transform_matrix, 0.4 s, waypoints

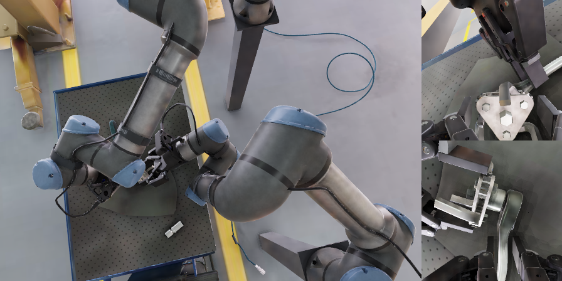R 559 22 23, -41 -9 -91, 78 48 -40, 22. L 513 56 39, 89 20 -41, -2 -89 -46, 71. Camera 314 215 995, -5 -23 -97, -98 21 0
right matrix: -0.472 0.782 -0.407 0.559 0.873 0.478 -0.092 0.022 0.123 -0.399 -0.909 0.023; gripper: 0.022
left matrix: 0.457 -0.018 0.889 0.513 -0.420 -0.886 0.198 0.056 0.784 -0.463 -0.413 0.039; gripper: 0.071

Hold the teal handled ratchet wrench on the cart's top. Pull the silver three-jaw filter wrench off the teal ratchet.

right matrix: -0.461 0.790 -0.404 0.559 0.879 0.469 -0.085 0.022 0.123 -0.394 -0.911 0.021; gripper: 0.021
left matrix: 0.467 -0.022 0.884 0.513 -0.423 -0.883 0.202 0.056 0.776 -0.468 -0.421 0.038; gripper: 0.066
